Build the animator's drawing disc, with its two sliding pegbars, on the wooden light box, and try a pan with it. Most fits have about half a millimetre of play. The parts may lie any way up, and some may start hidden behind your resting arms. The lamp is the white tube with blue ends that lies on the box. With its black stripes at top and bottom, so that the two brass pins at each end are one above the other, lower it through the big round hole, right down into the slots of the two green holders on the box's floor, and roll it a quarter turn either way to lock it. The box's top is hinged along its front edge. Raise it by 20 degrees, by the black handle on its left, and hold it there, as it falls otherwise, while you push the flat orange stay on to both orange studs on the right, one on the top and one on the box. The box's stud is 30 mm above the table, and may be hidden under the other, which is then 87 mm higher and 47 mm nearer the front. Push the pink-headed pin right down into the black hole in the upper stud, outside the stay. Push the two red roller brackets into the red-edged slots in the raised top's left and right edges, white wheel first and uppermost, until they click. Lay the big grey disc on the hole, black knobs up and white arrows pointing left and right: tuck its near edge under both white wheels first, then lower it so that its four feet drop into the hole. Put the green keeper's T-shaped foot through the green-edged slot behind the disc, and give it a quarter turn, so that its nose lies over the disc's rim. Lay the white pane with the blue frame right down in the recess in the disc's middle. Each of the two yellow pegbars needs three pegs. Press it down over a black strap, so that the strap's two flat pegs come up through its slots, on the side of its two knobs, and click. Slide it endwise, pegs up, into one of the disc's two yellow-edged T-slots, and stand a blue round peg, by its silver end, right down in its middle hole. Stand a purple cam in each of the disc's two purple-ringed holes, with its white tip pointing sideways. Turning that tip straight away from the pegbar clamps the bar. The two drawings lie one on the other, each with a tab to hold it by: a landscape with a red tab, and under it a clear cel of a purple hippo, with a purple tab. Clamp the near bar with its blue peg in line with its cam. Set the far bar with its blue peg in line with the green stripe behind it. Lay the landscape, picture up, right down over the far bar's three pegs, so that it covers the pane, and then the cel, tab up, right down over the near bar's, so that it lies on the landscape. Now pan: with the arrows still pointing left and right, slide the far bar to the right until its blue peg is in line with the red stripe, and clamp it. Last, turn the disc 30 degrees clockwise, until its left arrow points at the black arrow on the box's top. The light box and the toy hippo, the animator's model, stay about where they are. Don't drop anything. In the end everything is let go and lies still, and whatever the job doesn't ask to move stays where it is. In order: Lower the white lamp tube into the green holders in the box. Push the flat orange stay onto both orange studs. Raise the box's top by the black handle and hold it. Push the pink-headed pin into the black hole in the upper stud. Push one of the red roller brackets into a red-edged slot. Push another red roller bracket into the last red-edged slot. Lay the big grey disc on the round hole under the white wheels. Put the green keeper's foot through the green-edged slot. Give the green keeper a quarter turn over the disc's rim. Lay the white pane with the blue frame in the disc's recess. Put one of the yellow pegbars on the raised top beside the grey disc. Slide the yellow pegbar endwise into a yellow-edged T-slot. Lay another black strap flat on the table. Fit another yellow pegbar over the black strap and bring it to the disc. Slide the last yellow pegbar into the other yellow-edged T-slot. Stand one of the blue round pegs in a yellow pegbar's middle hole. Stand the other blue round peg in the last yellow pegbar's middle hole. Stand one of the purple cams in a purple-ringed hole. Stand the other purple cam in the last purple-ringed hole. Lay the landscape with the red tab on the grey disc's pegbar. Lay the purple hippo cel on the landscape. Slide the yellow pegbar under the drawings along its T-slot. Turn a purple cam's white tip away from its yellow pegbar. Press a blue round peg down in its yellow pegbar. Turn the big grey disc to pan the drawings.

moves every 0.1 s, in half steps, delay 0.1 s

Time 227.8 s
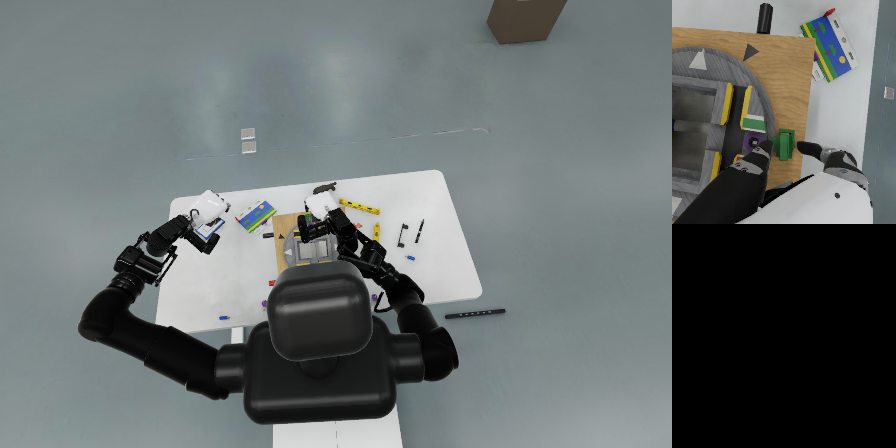C562 R476749387458590513476476594022e550745319 L410748385505594533561471574026e381686286

hold
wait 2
R498464498
R502432502502492502500
R498446504504494502500
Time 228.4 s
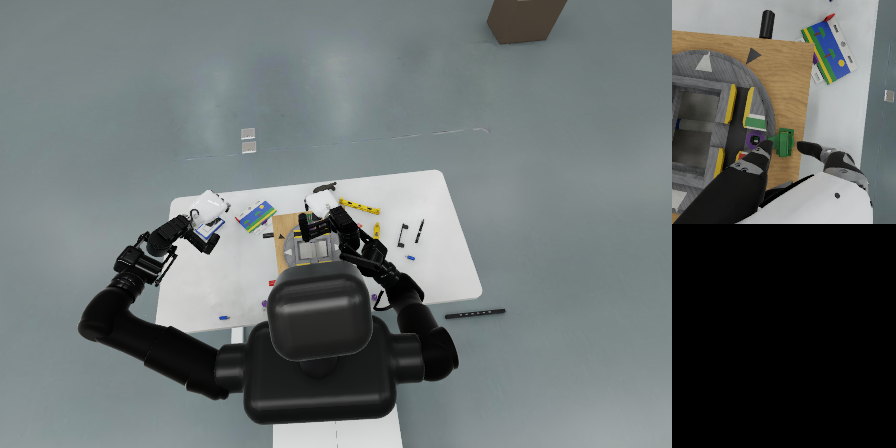C562 R477744387457590511474476594022e550744319 L410748385505594533561471574026e381686286

R498480502
hold
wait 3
R500464500
R501430504504494502500
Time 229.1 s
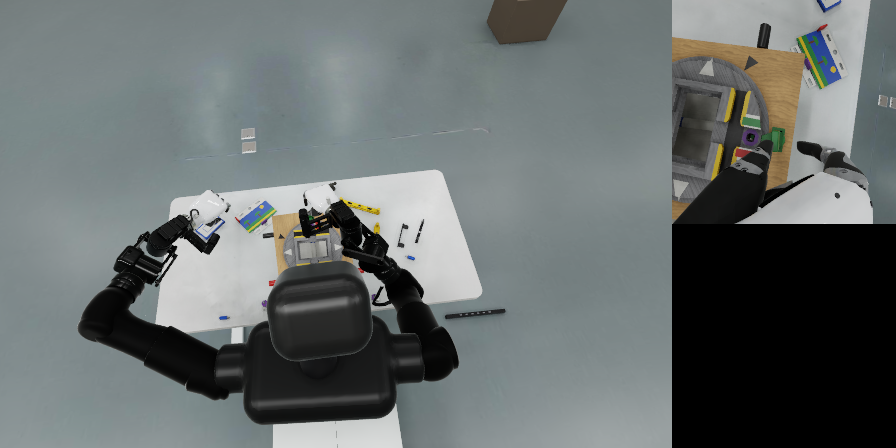C562 R477739387456589511473475593022e549741321 L410748385505594533561471574026e381686286

R498446504506496501500
R494482499
hold
hold
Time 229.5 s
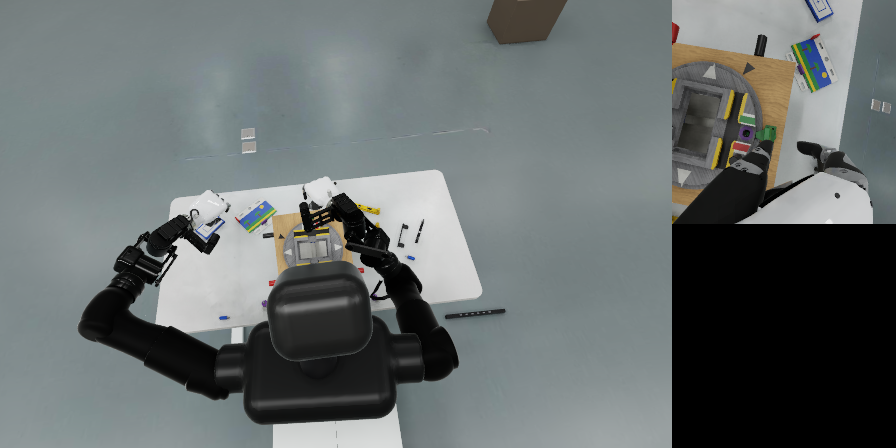C562 R477731387455589512470472591022e548738324 L410748385505594533561471574026e381686286

hold
R505504505498500502500e504502501
R522514517496504501500e518504498
R550528537496508503500e539506497
R576540550493510505500e559510494
